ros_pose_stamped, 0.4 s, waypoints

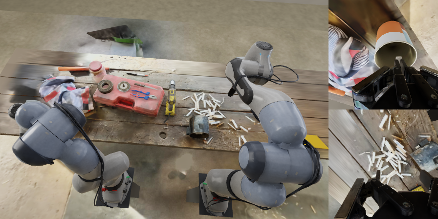R 501 -346 338, -1 1 -100, -83 56 1, 78. L 286 800 163, 23 29 -93, -78 63 1, 8. Camera -96 30 1200, 46 2 -89, 8 -100 2
right_pose: {position: {x: 0.5015, y: -0.3465, z: 0.3385}, orientation: {x: 0.470, y: -0.883, z: -0.004, w: 0.002}}
right_gripper: {position: 0.0785}
left_pose: {position: {x: 0.2863, y: 0.8005, z: 0.1632}, orientation: {x: -0.422, y: 0.886, z: 0.085, w: 0.169}}
left_gripper: {position: 0.0081}

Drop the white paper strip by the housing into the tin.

right_pose: {position: {x: 0.5016, y: -0.3465, z: 0.3382}, orientation: {x: 0.472, y: -0.882, z: -0.005, w: -0.004}}
left_pose: {position: {x: 0.2859, y: 0.7984, z: 0.1651}, orientation: {x: -0.419, y: 0.888, z: 0.083, w: 0.168}}
left_gripper: {position: 0.0000}
